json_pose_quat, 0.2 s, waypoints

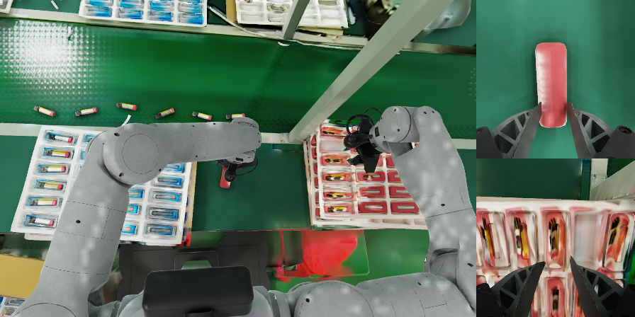R 361 -450 183, 2 2 -100, 100 -4 2, 36. L 365 -107 22, -2 2 -100, 22 97 2, 32. Camera 132 2 971, 26 -14 -95, -4 -99 14
{"right": {"position": [0.361, -0.450, 0.183], "rotation": [0.003, 0.719, 0.695, 0.014], "gripper": 0.036}, "left": {"position": [0.365, -0.107, 0.022], "rotation": [0.010, -0.112, -0.994, -0.011], "gripper": 0.032}}

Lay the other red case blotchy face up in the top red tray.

{"right": {"position": [0.361, -0.440, 0.188], "rotation": [-0.026, 0.722, 0.689, 0.058], "gripper": 0.053}, "left": {"position": [0.365, -0.107, 0.038], "rotation": [0.004, -0.111, -0.994, -0.008], "gripper": 0.022}}
